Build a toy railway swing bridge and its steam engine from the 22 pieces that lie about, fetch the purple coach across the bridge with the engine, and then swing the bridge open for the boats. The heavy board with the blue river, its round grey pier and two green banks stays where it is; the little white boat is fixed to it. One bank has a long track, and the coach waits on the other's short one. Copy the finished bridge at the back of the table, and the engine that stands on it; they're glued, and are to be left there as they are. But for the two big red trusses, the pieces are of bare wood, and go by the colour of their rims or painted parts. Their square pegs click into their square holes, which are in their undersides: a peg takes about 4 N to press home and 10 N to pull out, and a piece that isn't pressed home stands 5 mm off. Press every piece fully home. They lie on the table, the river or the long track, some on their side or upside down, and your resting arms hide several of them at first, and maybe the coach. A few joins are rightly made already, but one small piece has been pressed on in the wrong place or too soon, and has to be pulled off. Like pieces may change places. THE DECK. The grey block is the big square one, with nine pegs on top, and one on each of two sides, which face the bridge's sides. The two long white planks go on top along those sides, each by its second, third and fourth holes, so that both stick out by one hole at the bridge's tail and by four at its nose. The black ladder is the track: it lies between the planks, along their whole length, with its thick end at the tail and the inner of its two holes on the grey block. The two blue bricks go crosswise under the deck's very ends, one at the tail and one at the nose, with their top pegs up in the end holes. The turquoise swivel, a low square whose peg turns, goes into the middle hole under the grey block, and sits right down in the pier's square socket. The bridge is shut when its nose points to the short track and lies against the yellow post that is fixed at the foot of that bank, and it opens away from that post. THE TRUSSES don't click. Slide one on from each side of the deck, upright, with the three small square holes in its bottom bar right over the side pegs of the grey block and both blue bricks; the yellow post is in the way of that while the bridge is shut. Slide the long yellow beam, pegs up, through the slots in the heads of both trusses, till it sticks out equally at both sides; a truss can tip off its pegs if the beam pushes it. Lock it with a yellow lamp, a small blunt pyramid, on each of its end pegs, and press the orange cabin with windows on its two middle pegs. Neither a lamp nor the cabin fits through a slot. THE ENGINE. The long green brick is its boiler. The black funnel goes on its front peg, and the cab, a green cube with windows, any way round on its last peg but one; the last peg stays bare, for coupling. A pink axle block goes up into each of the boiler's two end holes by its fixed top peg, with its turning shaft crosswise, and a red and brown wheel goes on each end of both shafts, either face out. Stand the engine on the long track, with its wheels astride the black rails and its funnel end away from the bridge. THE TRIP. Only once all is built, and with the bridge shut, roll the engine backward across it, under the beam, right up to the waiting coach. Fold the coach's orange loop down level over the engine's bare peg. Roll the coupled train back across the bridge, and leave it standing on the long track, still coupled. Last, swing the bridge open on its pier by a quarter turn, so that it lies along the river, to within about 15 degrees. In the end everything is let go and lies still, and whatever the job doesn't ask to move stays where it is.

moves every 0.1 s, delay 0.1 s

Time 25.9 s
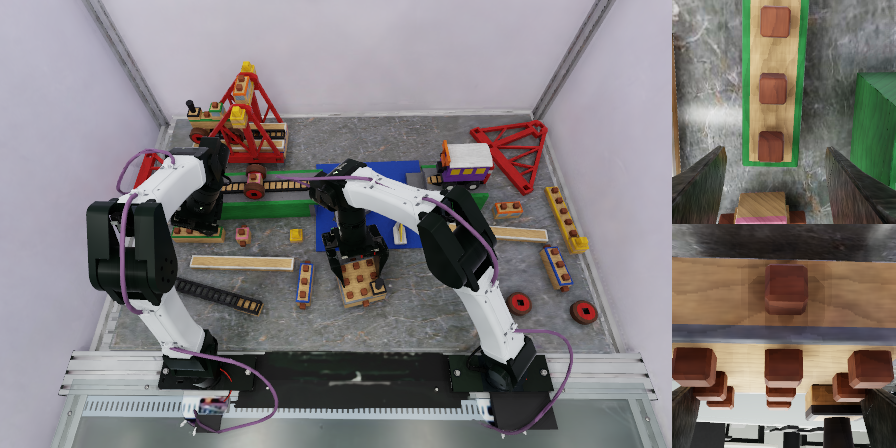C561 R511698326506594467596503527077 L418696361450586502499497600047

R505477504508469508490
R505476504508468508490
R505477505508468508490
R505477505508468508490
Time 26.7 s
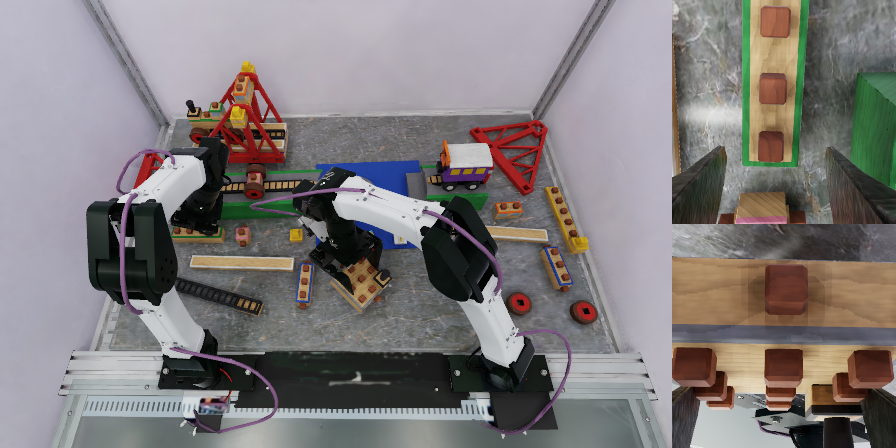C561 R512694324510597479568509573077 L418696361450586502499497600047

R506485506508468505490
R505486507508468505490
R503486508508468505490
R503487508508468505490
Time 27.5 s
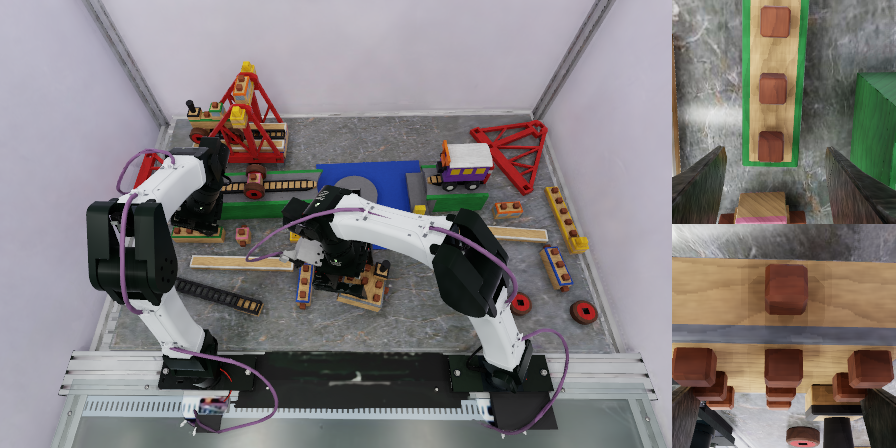C561 R514692322514599491518507598077 L418696361450586502499497600047

R500488510509468504490
R500489510509467504490
R500489510509467503490
R499489510509467503490
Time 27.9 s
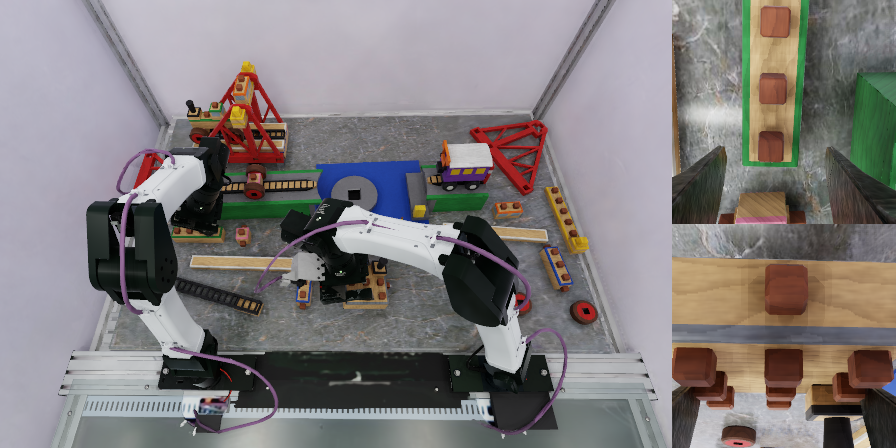C561 R515692321514599497490504599077 L418696361450586502499497600047

R497489511509468503490
R497490511509468503490
R497490511509468502490
R497490511510468502490
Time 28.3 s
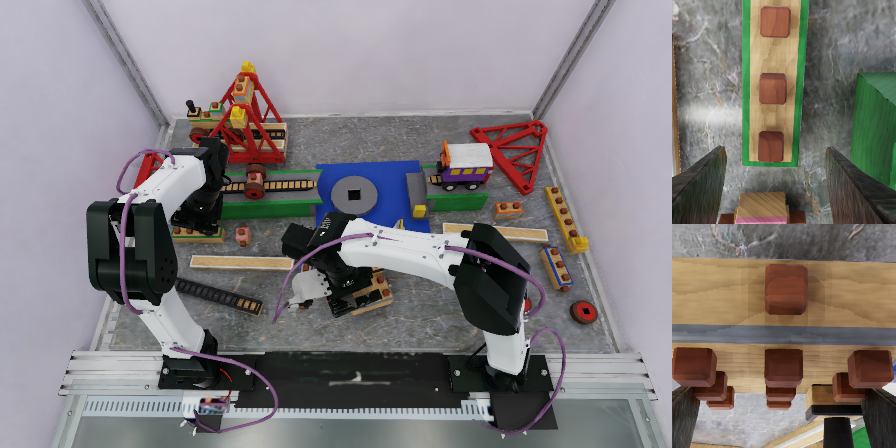C561 R515693321513599503463502593077 L418696361450586502499497600047

R496490511510468502490
R496490511510468501490
R495490512510468501490
R495491512510468501490
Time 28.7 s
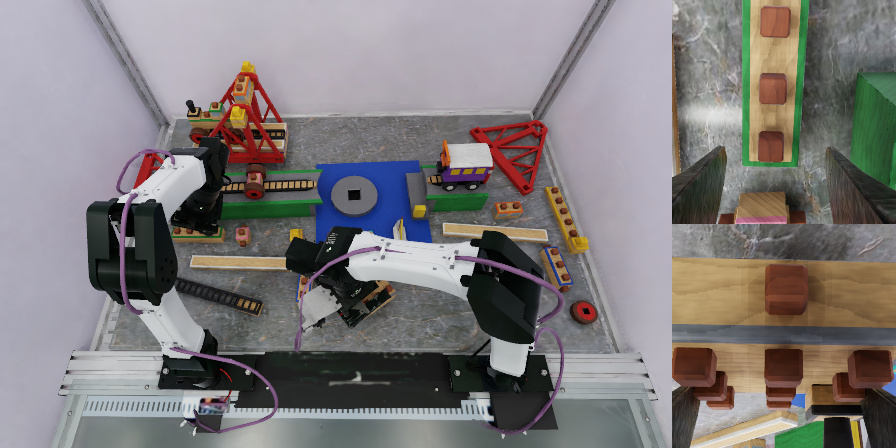C561 R516693320513599510438500579077 L418696361450586502499497600047

R495492511510468501490
R494491511511468500490
R493491511511468500490
R492492511511468500490
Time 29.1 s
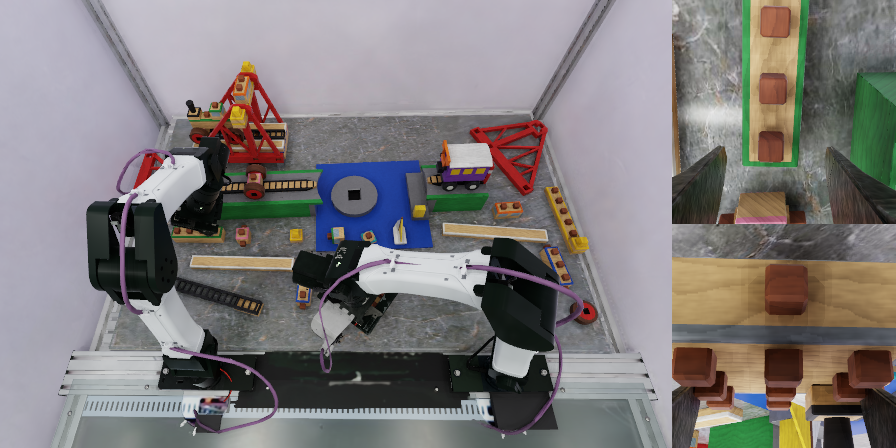C561 R517695320512598516419500559077 L418696361450586502499497600047

R493492512511469500490
R492492512511469499490
R491493512512469499490
R491494511512468499490
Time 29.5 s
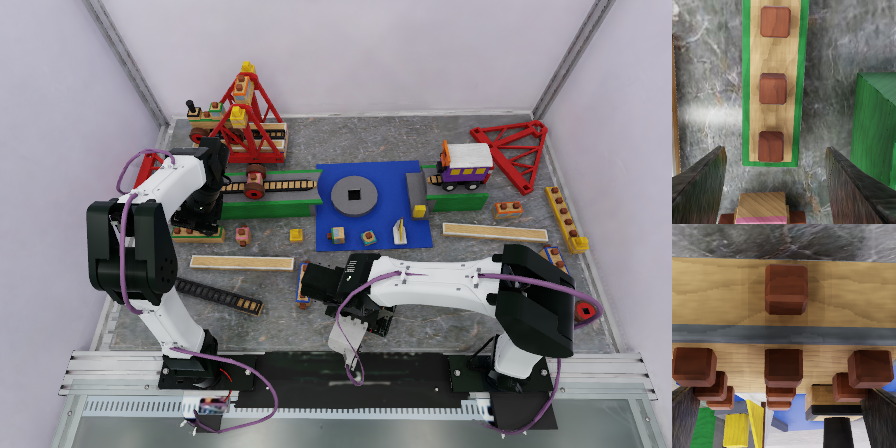C561 R518696320510597521406502534077 L418696361450586502499497600047

R491496511511475500490
R491496512510483501490
R489495513509489503490
R490496512509492503490
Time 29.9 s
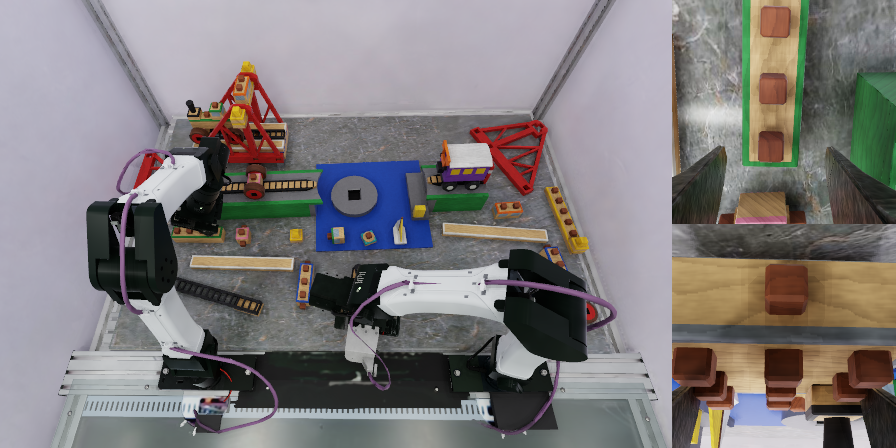C561 R518699319507596526401504514077 L418696361450586502499497600047

R492498511508494502490
R493499510508494502490
R493497510507496502490
R494496510507496502490
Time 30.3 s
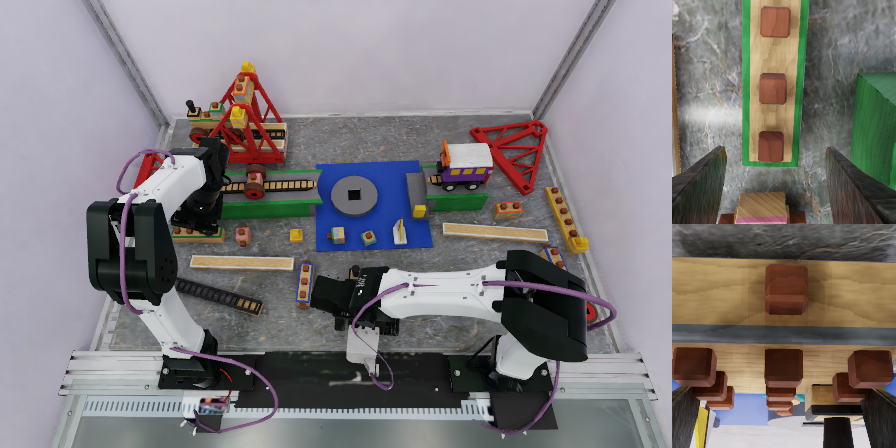C561 R517701320505596528401503510077 L418696361450586502499497600047

R494493510506497502490
R495493510506497501490
R496493509506498501490
R496493509506498501490
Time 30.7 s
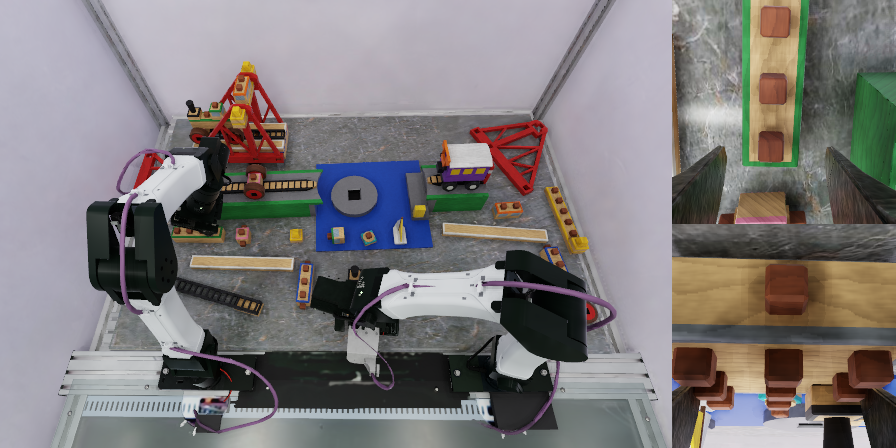C561 R516701320504596528400502509077 L418696361450586502499498600047

R497494509506498501490
R497495507504499501490
R498496504503499501490
R500497502
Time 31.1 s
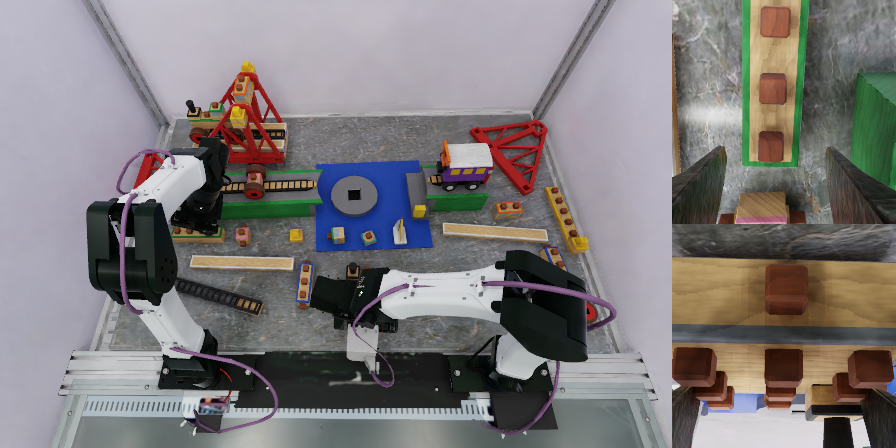C561 R516700322504595532400501507077 L418696361450586502499498600047

R500498501
hold
hold
hold
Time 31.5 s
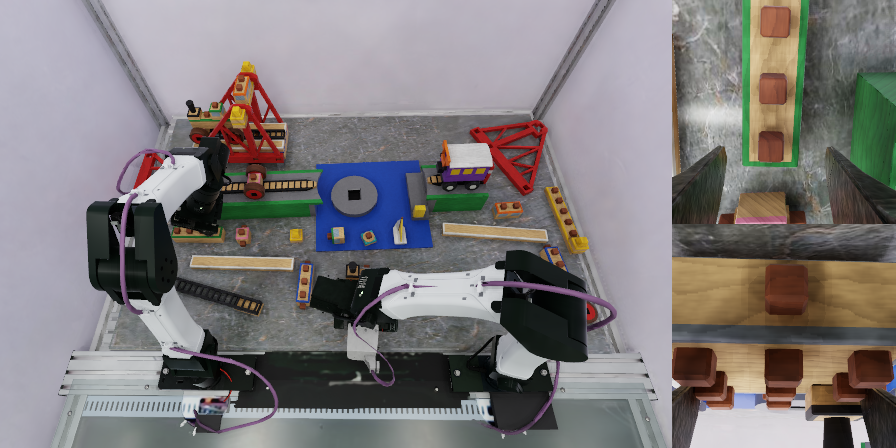C561 R515700322503594534400501506077 L418696361450586502499498600047

hold
hold
hold
hold
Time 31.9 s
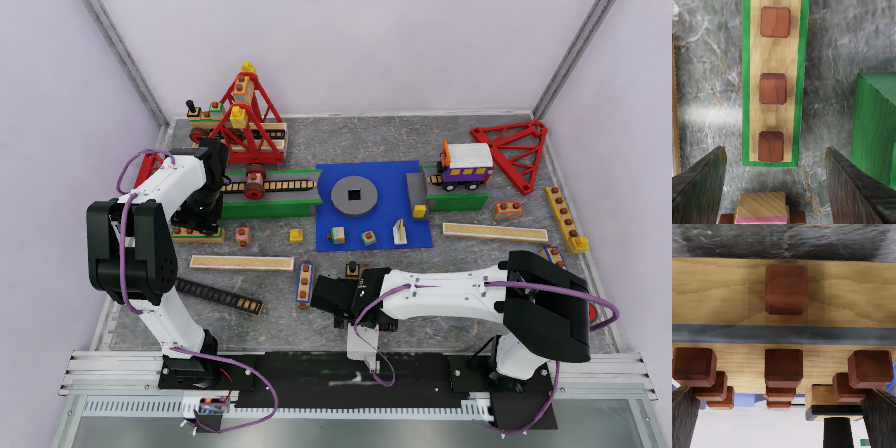C561 R515699322503594534400501506077 L418696361450586502499498600047

R500504499
R500506499
R500508499499501500490
R499509500
R498509500
R499511500
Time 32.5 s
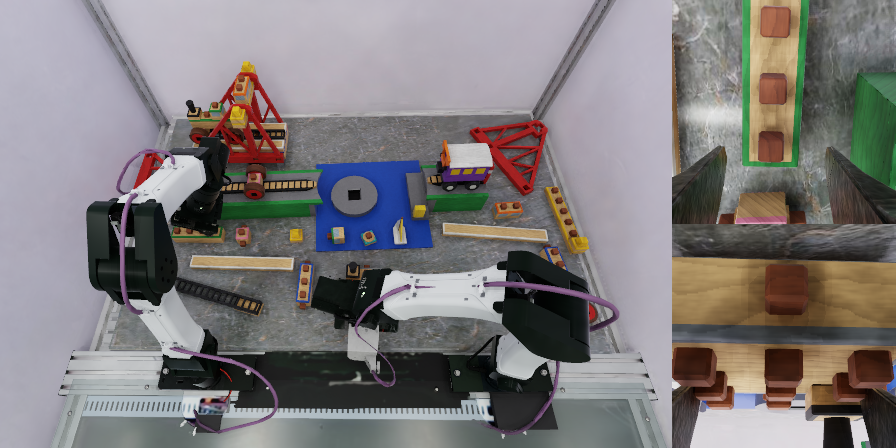C561 R516700322502594534400500506077 L418696361450586502499498600047

R500512499
R500511499
R500510499
R500509499
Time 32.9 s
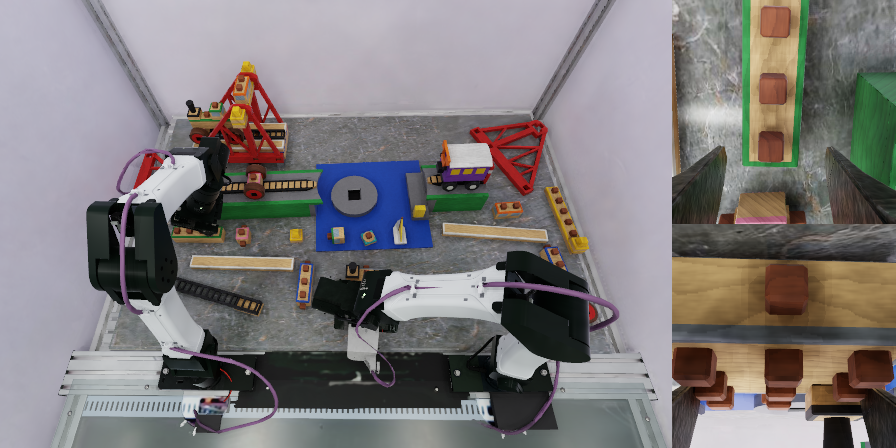C561 R515701322501594534400499506077 L418696361450586502499498600047

R500509499
R501510499
R501509499
R500506499
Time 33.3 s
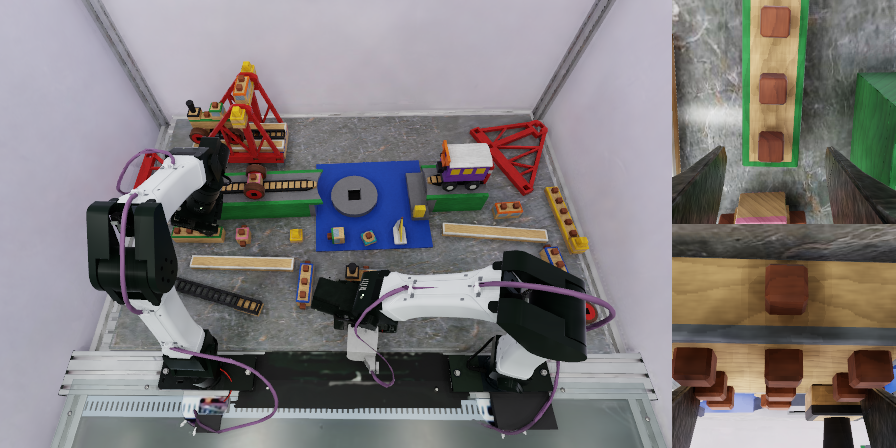C561 R515702322502594534400500506077 L418696361450586502499498600047

R500502499
R500502499
R500502499 L514495496498507498500
R500502499 L527490491496514496500
R500502499 L530489490496515495500
R500502499 L537485486495518493500
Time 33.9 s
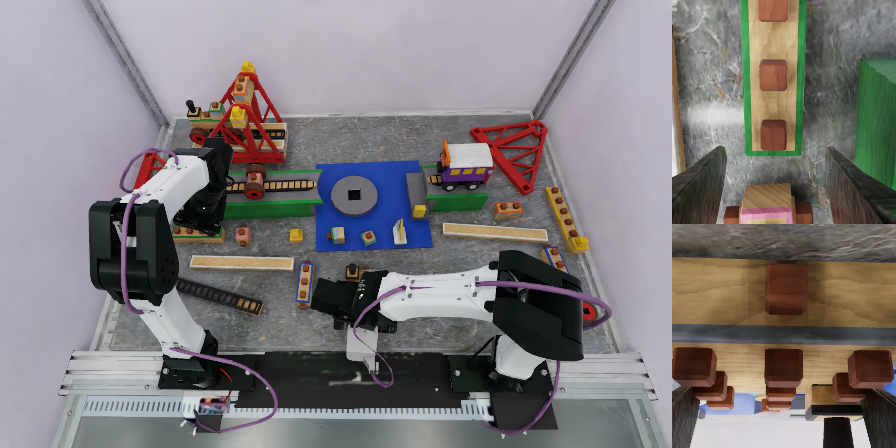C561 R515703322503594534400500507077 L421696361450587503505500600047

R500502499 L539481484495519491500
R500502499 L534483485495516492500
R500502499 L538482484495518491500
R500502499 L541482484494520491500
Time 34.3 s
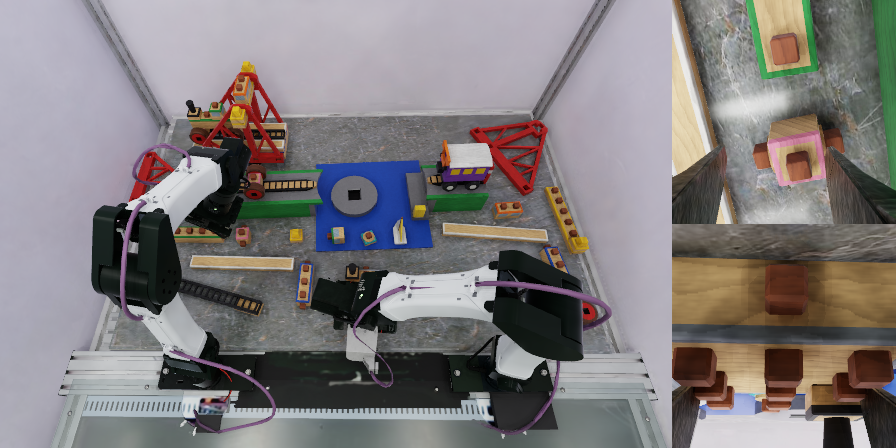C561 R515703322503594534400500507077 L431693358454589507522504597047

R500502498 L535483487495517491500
R500502499 L539480487496519490500
R500502499 L542478488496520490500
R500502499 L536479490497517491500
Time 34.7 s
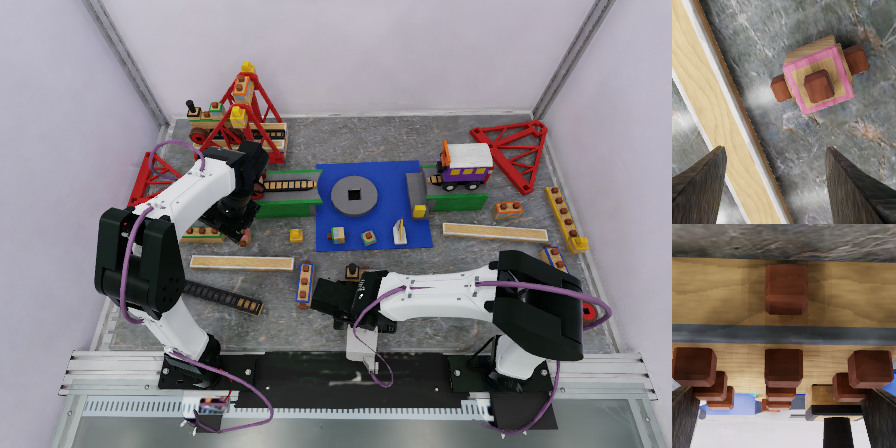C561 R515703322503594534400500507077 L441692353459591508539510591047

R500502498 L541478489497519490495
R500502499 L542478487496520490495
R500502499 L535479489496516490500
R500502499 L539478488496518490500
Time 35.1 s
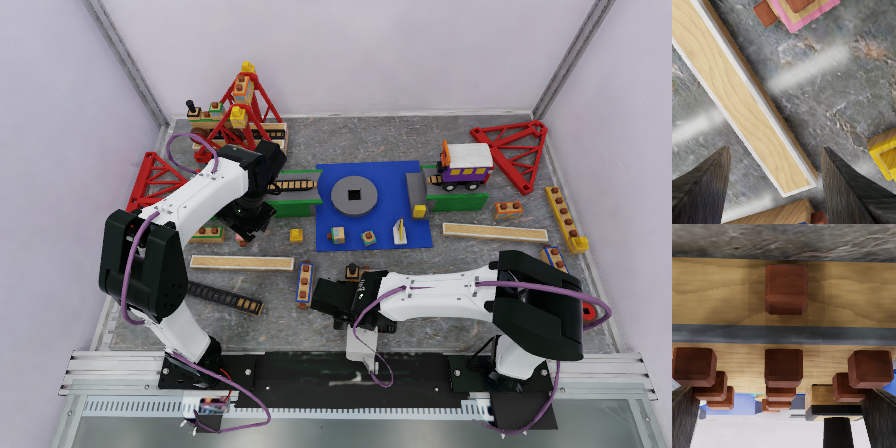C561 R515703322503594534400500507077 L451689351466593511556511582043

R500502499 L541480486495520490500
R500502499 L535483487495517491500
R500502499 L540483486494519491500
R500502499 L541485485493520491500
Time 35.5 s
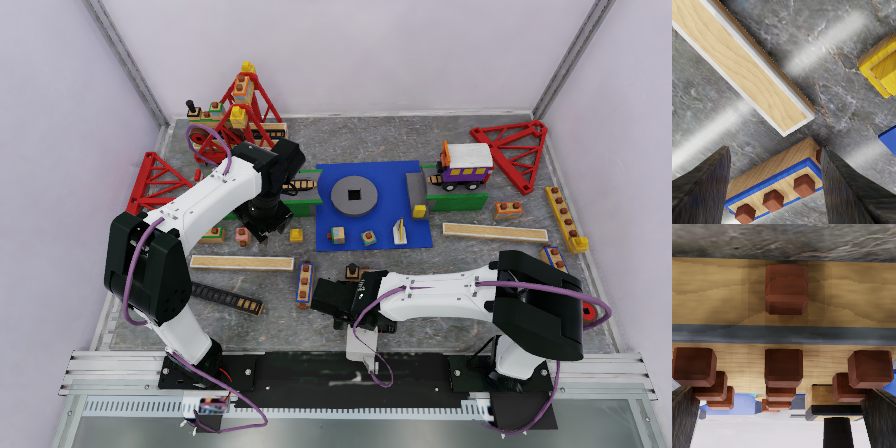C561 R515703322503594534400500507077 L461685348473595513570510570043

R500502499 L535487487494517492500
R500502499 L539489485493519492500
R500502499 L541489483492521492500
R500502499 L535490487493517493500
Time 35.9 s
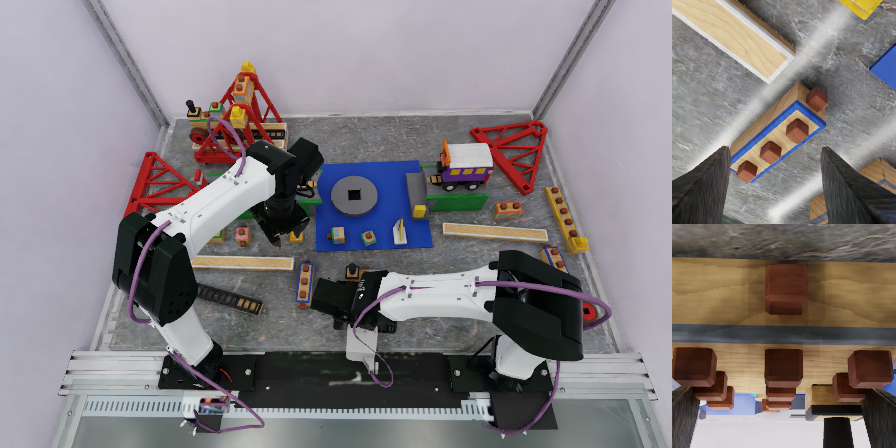C561 R515703322503594534400500507077 L471682345479597513582510557043

R500502498 L539490485492519493500
R500502498 L540490483491520493500
R500502499 L534491486493517493500
R500502499 L538493484492519492500
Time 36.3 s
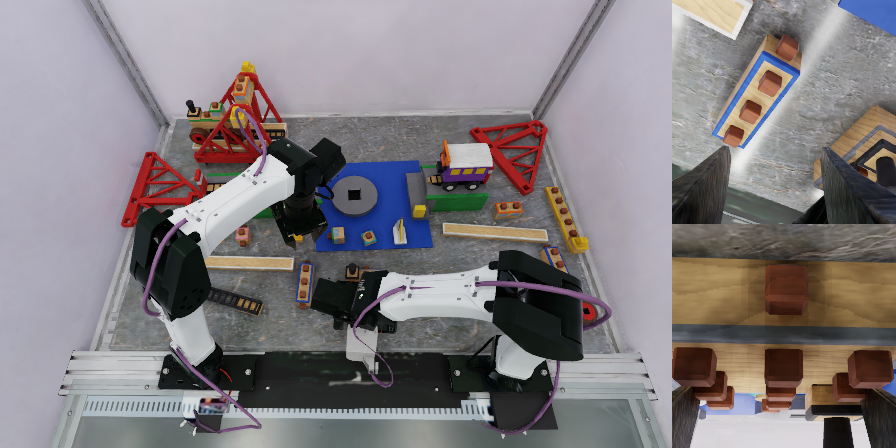C561 R515703322503594534400500507077 L481681342485598512591509540043

R500502499 L540494481492521492500
R500502499 L534493486493517493500
R500502499 L539499484493520493500
R500502499 L538502483492520493500
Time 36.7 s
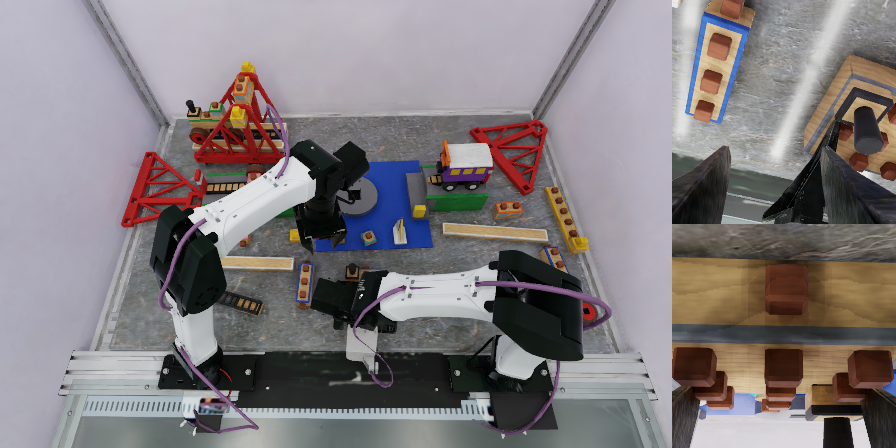C561 R515703322503594534400500507077 L491680339490599509597507523043

R500502498 L534502485492518493500
R500502499 L530508487493515493500
R500502499 L524510489494512493500
R500502499 L522511493496509493500
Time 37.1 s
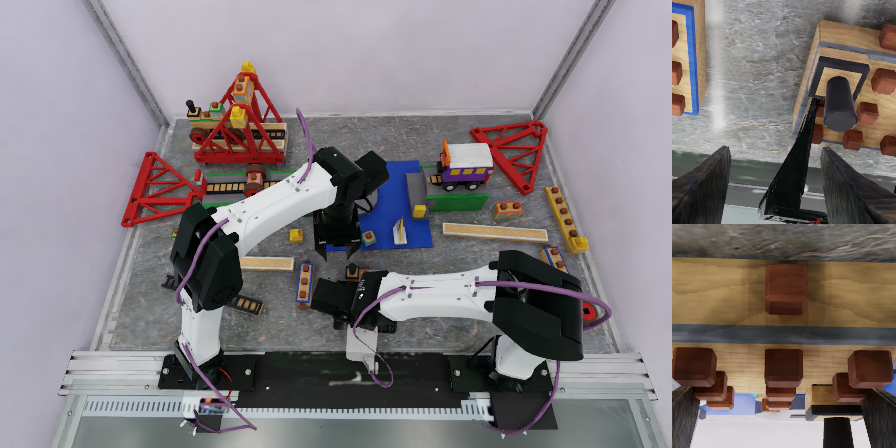C561 R515703322503594534400500507077 L498683335493600505600507507043

R500502498 L522512494496508493500
R500502498 L520513494496507494500
R500502499 L517512494496506494500
R500502499 L515511494496505495500
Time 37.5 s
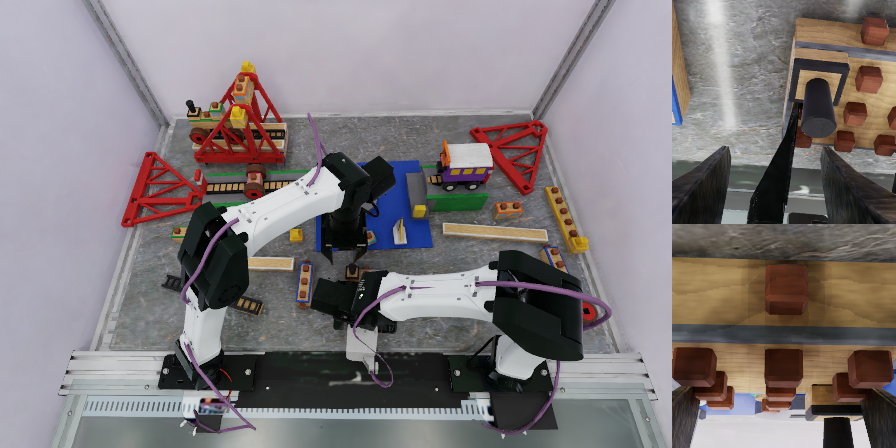C561 R515703322503594534400500507077 L502687334495600503600505500043

L514510493497505495500
R500502498 L514510493497505495500
R500502499 L514510493496505495500
R500502499 L512508494496504496500
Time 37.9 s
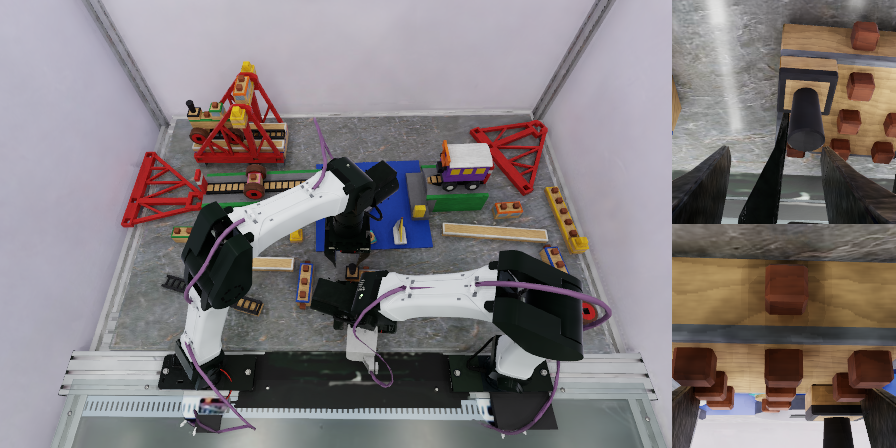C561 R515703322503594534400500507077 L504689334496600504600504497043

R500502499 L511506495496503496500
R500502499 L510503495497502496500
R500502499 L509501495497502496500
R500502499 L509500495497502496500
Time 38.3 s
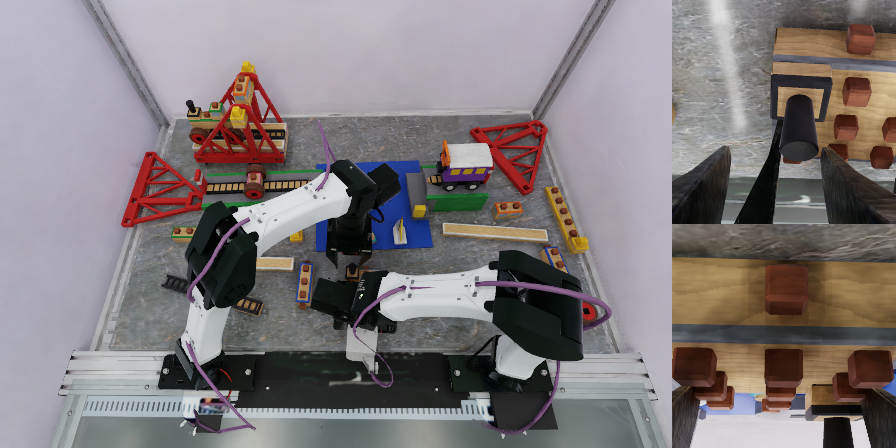C561 R515703322503594534400500507077 L504691334496600502600504495043

R500502498 L509500495497502496500
R500502498 L508500496498501496500
R500502498 L506500497498501497500
R500502499 L504500499
hold
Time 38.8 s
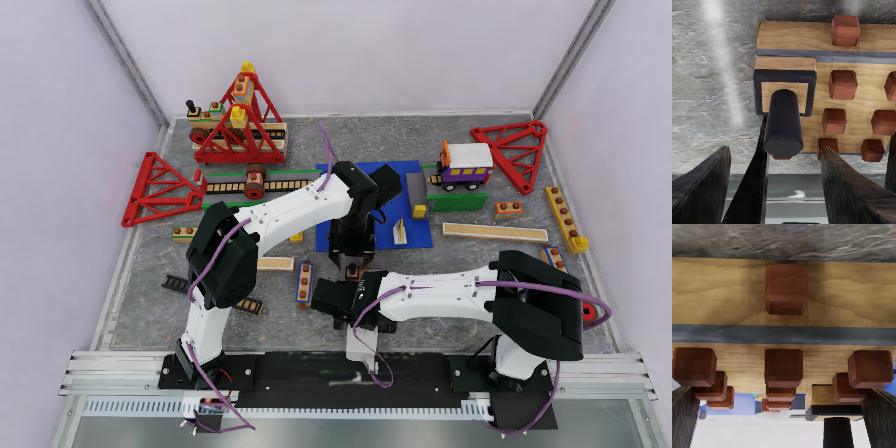C561 R515703322503594534400500507077 L506691332499600501600501494043

R500502499
R500502499
R500502499
R500502499
R500502498 L500508501
R500502498 L501514501
R500502499 L501519501
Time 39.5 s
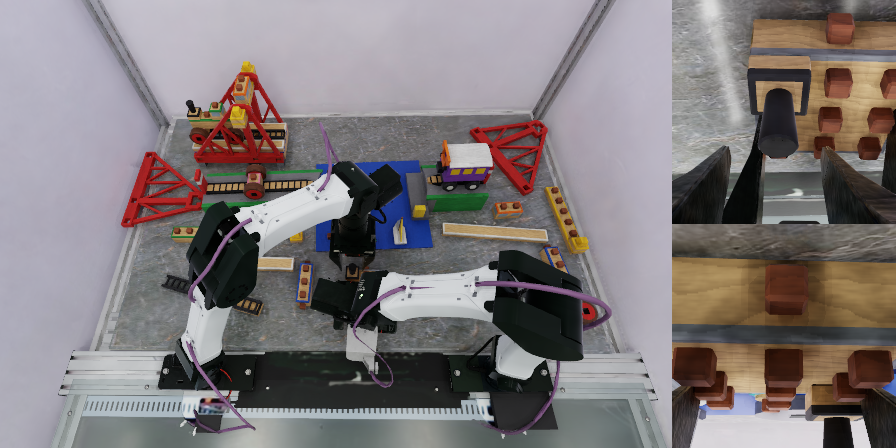C561 R515703322503594534400500507077 L507691332500600500600500494043

R500502499 L499519500500501501500
R500502499 L499517500
R500502498 L500514500
R500502499 L499513500
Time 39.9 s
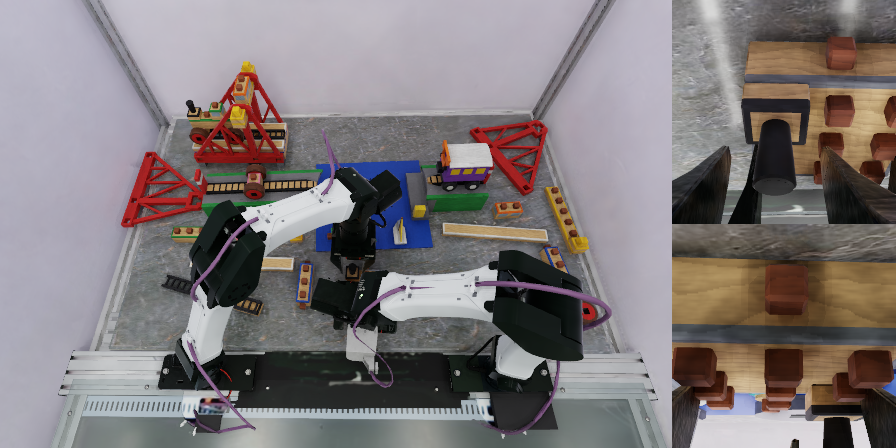C561 R515703322503594534400500507077 L507696333500600500600500493043

R500502499 L499513499
R500502499 L498513499
R500502498 L498513499
R500502498 L498511499
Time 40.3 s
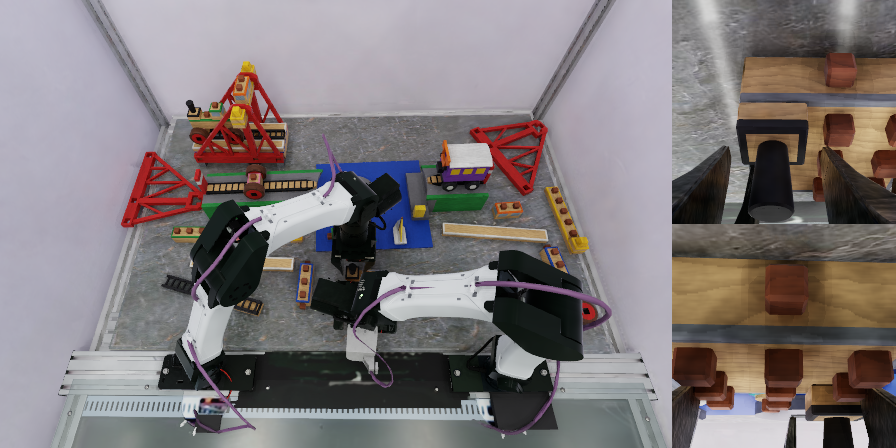C561 R515703322503594534400500507077 L507699333500600500600500493043

R500502499 L498508499
R500502499 L498506499
R500502499 L498505499
R500502499 L498505499
R500502499 L498505499
R500502499 L498505499
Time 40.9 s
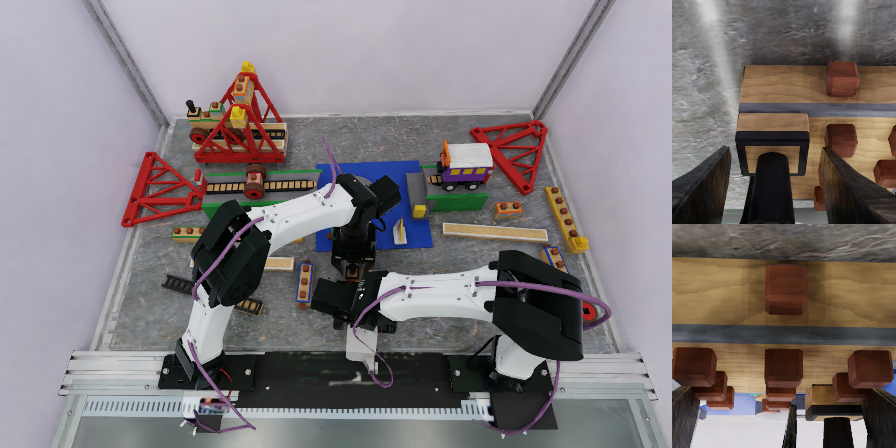C561 R515703322502594534400500507077 L507700333500600500600500493042

R500502499 L499503499
R500502499
R500502498
R500502498
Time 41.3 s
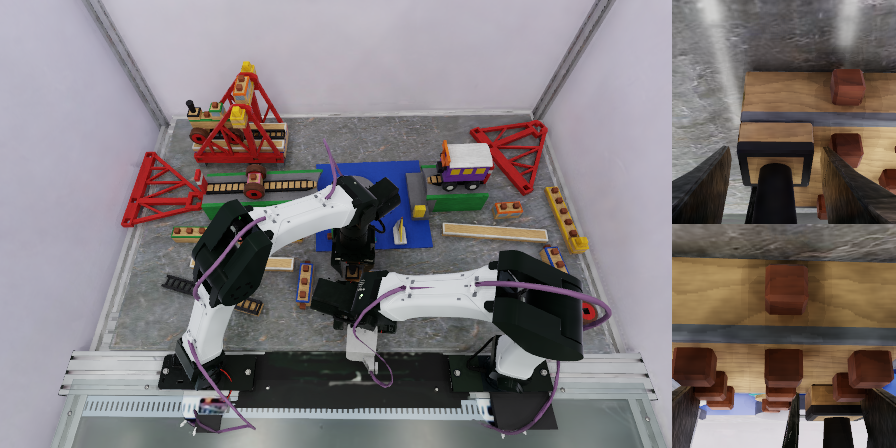C561 R515703322502594534400500507077 L507702333500600500600500492042

R500502498
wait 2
L500499499500500500475
L500499499500500500475
L500499500500500500482
L499499500500500500487
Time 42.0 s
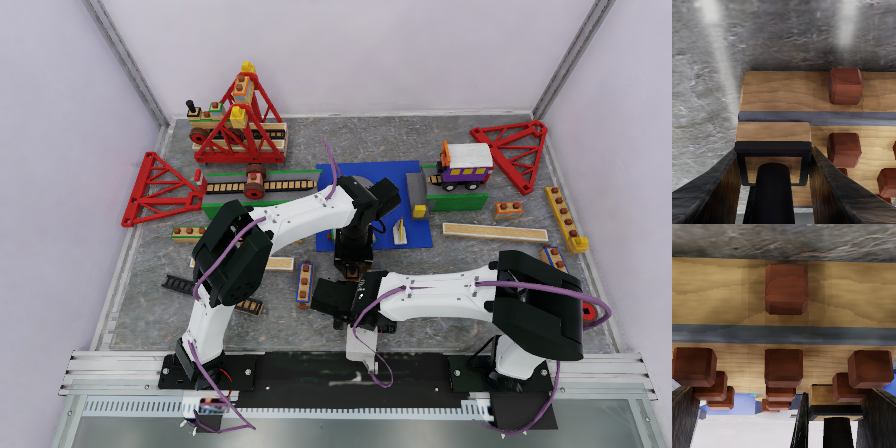C561 R515703322502594534400500507077 L507702332500600500600500492031

L499499500500500500487
L499499500500500500487
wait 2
R500502499
hold
R500502499
R500502499
R500502499
R500502499
R508511491495500496490 L501495500500500499490
R514520485491500494490 L503491501501500498490
R516521484490500493490 L503491501
R521527481488500491490 L504488502501500497490
R525531477485500489490 L505486502502500496490
R527535474484500488490 L506484502502500496490
R529538471482500488490 L506483503502500495490
R529538470482500488490 L506483503502500495490
R529538471482500488490 L507479503503500494490
R528538471482500488490 L509476503503500494490
R529538471482500488490 L509474503503500493490
R528538471482500488490 L510472504503500492490
R529538471482500488490 L511469504504500491490
R528538471482500488490 L513466504504500491490
R528538471482500488490 L512466504504500491490
R528538471482500488490 L512466504504500491490
R528538471482500488490 L512466504504500491490
R528538471482500488490 L512466504504500491490
R528538471482500488490 L512466504504500491490
R529538471482500488490 L512467504504500491490
R528538470482499488490 L512468504504500491490
R528538470482499488490 L508487503502500494490
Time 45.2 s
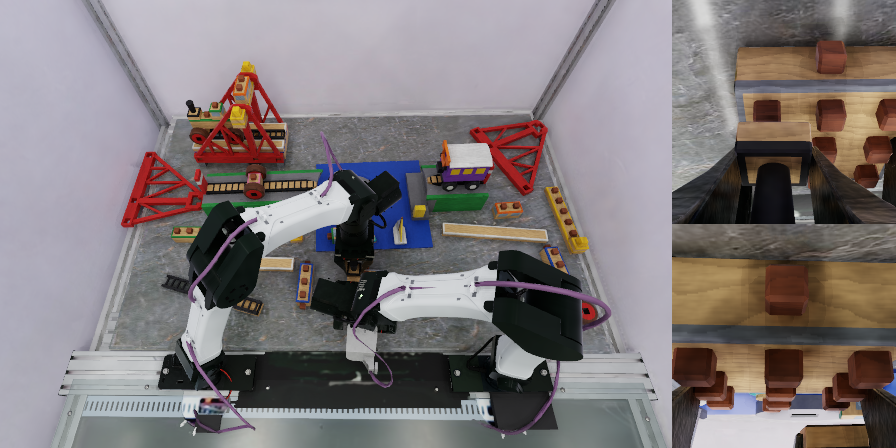C561 R515703323503594534400500508077 L510693333507600503599493492031

R528538470482499488490 L498518498497500504490
R529538471482500488490 L492537496494500509490
R529538471482500488490 L492536497495500509490
R528538471482500488490 L493528498496500507490
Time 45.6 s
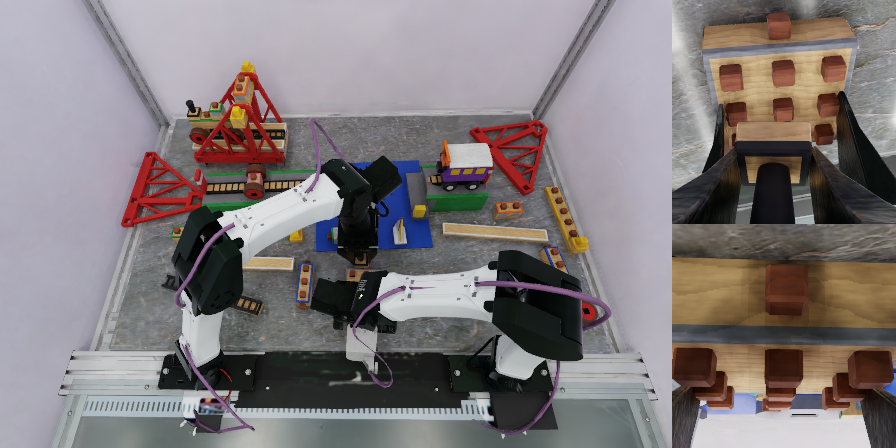C561 R515703323503594534400500508077 L512687334513599505599487492031

R528538470482499488490 L497516501499500504490
R528538470482499488490 L500505503
R528538471482499488490 L501500503
R529538471482500488490 L500499502
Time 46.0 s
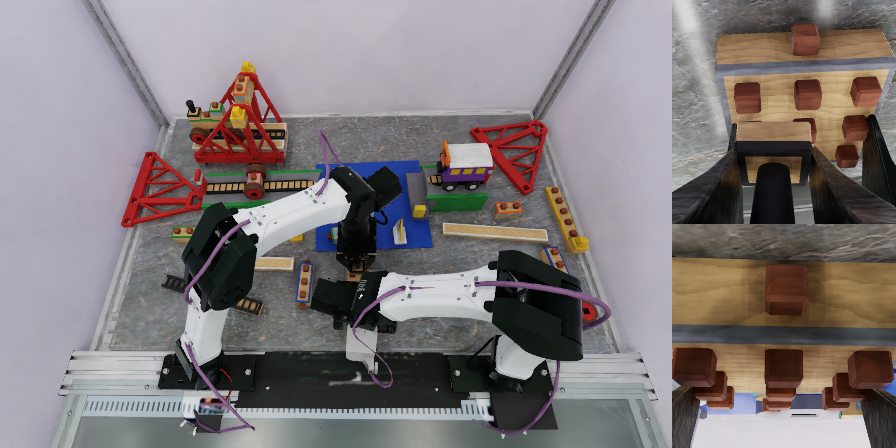C561 R515703323503594534400500508077 L510693333508600502599492492031

R529538471482500488490
R528538470482499488490
R528538470482499488490
R528538470482499488490 L499498501
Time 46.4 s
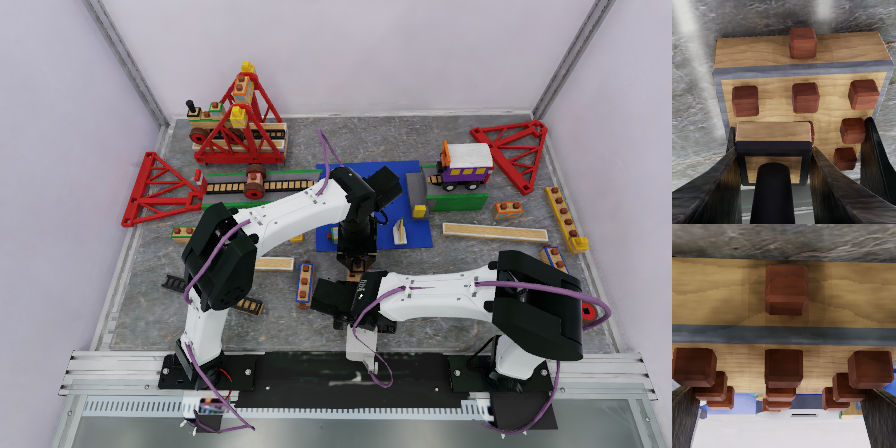C561 R515703323503594534400500508077 L511693333509600502599492492031

R529538471482500488490
R529538471482500488490
R529538471482500488490
R528538470482499488490
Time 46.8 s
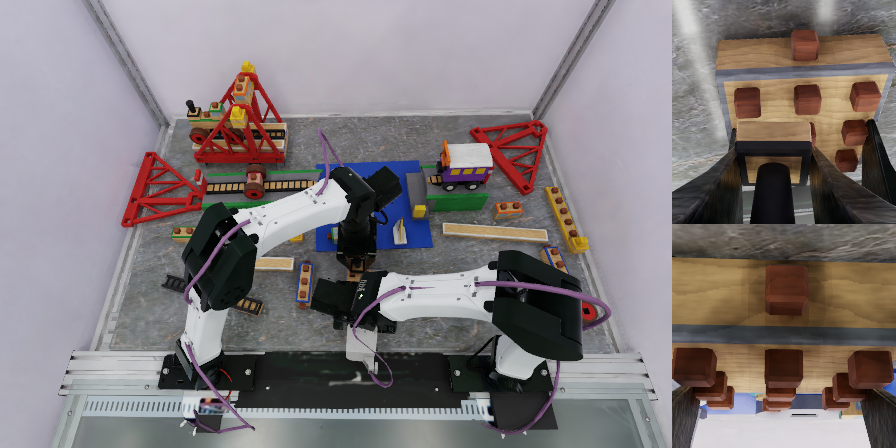C561 R515703323503594534400500508077 L510693333508600503599492492031

R528538470482499488490
R528538470482499488490
R523531476485500490490 L494500499498500505490
R518524482488500492490 L487501498497500510490
R514519486491500494490 L488501499497500509490
R511515489493500496490 L492502499498500507490
R508512491494500497490 L495503500498500505490
R508511491494500497490 L497503500498500504490
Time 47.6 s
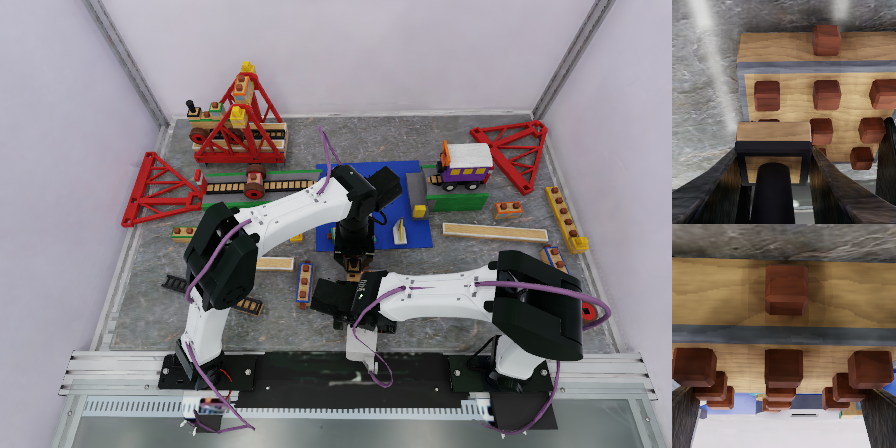C561 R515703323503594534400500508077 L508693333503600502600497492031

R507509493495500497490 L499503500498500503490
R506507495496500497490 L500503501
R505505496497500498490 L500503501
R503503498498500499490
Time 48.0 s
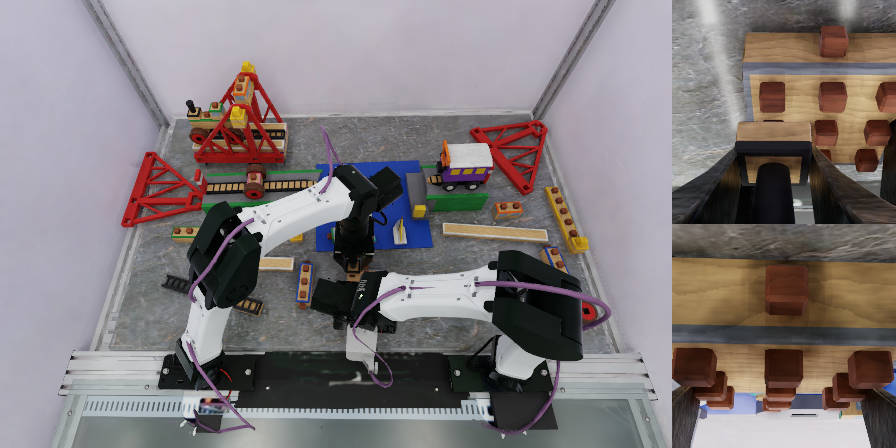C561 R515703323503594534400500508077 L508694333501600501600499492031

R501501499499500499490
R500499501500500500490
R500498501
hold
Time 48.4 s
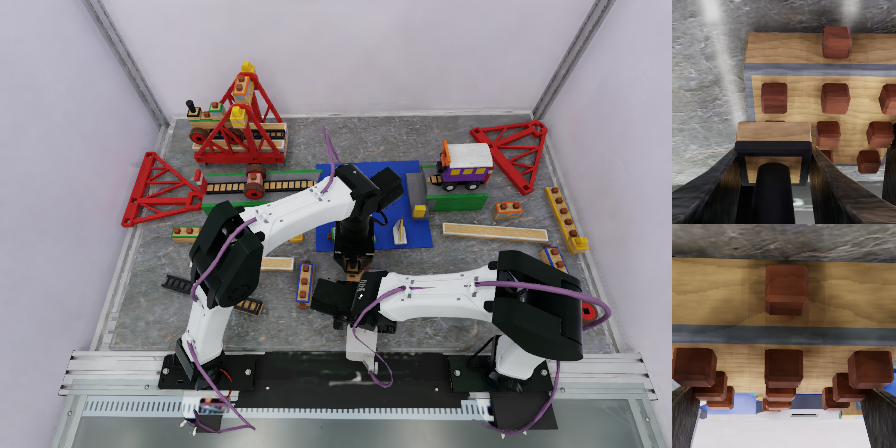C561 R515703323503594534400500508077 L507694333500600500600500492031

hold
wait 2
R500499500500500500508 L487494504
L474489508500499500490
L461484511
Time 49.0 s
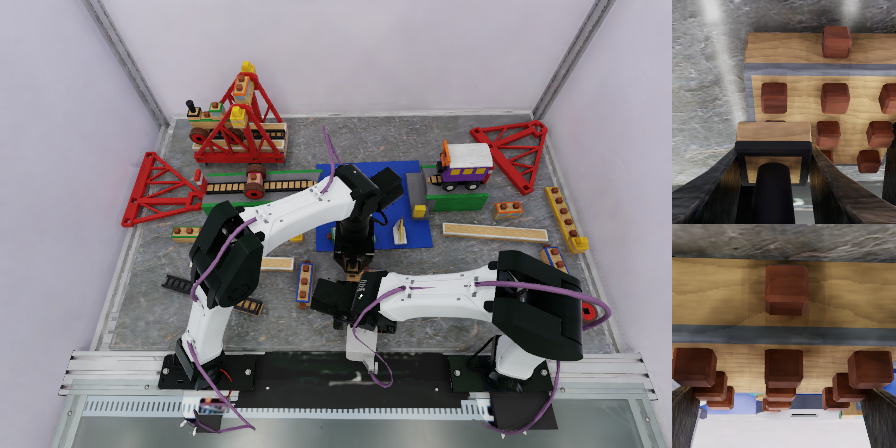C561 R515703323503594534400500508077 L507694333500600500600500492031

L464483509
R500499500500500500514 L461479507
R500499500500500500509 L461479505
R500499500500500500507 L454480505500501499490
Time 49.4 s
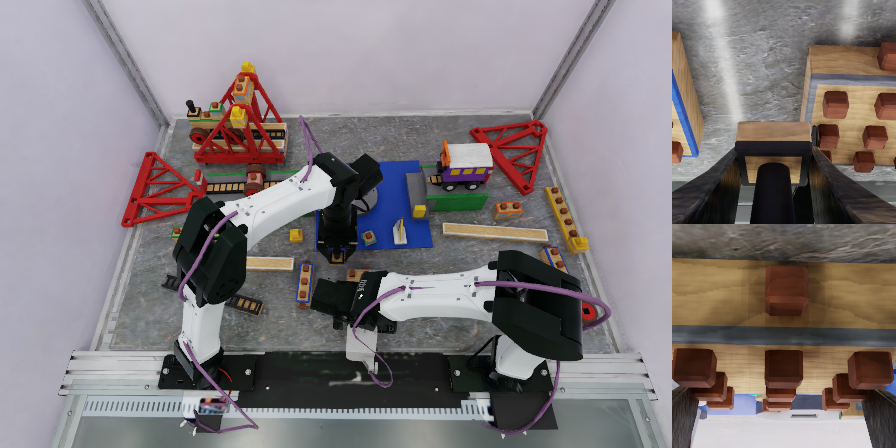C561 R515703322503594534400500508082 L498691337499600500600501494031

L461484504
R499489499 L461484504
R499480496 L461485502
R498472494 L455484503
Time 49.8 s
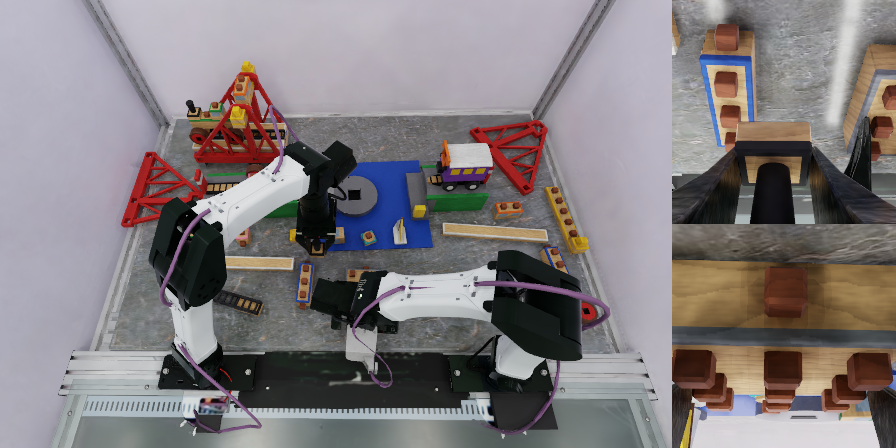C561 R515702322503594534400500508086 L487686341500600500600500495031

R499475494 L463486502
R504475496501504503500 L462486502
R507476497500508505500 L462487500500502499490
R509474499500512507500 L455486502
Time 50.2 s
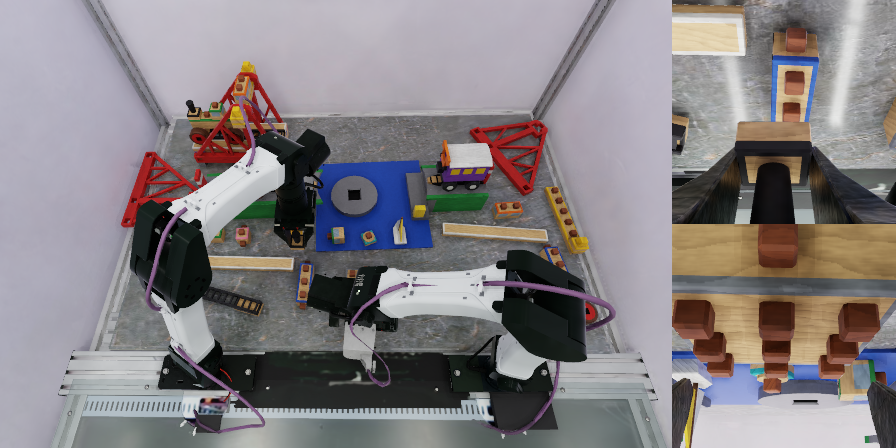C561 R515697322504594533401501510086 L476683344500600501600500496031

R506477499500510507500 L463488501
R507481500501511508500 L463488501
R509486503501513508500 L463489500
R511488505500516509500 L456488502
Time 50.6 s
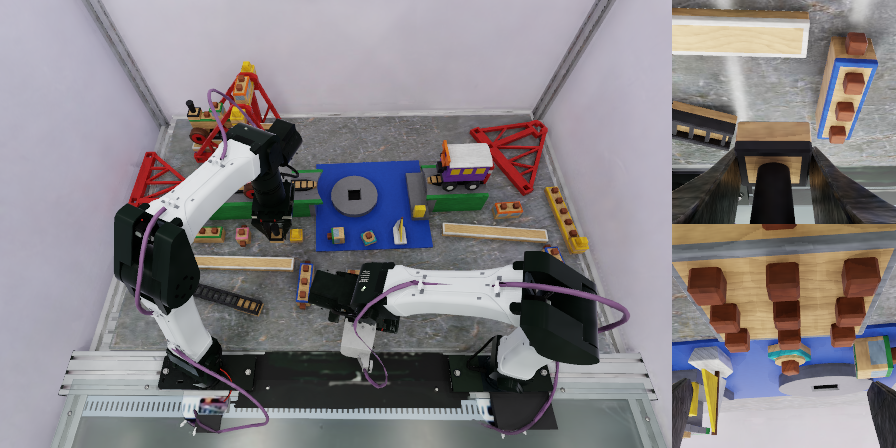C561 R516693322503594533402496519086 L465680347500600501600500497031

R509490504500513508500 L464489500
R509490503500514508500 L465488500500501498490
R509489502501514509500 L466486501501502498490
R511489502501516510500 L460485504502502498490
